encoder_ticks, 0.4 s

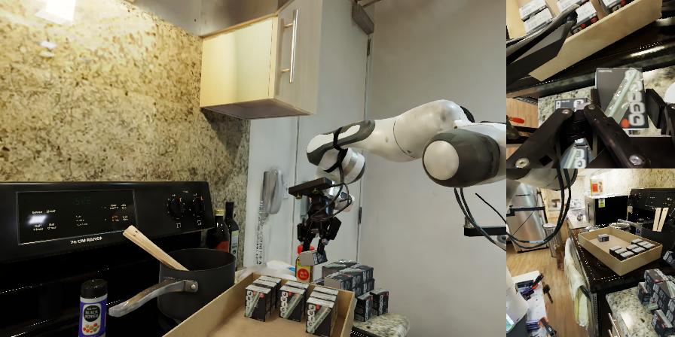R joints -32 43 -14 -62 37 73 72, 564 -294 108, -4 66 -75, 90 -30 -31, 48. Camera 330 532 325, 46 -89 0, -89 -46 5
1685,2538,1890,1338,2473,2884,2865,48

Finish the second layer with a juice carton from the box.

1689,2534,1891,1319,2469,2898,2858,37
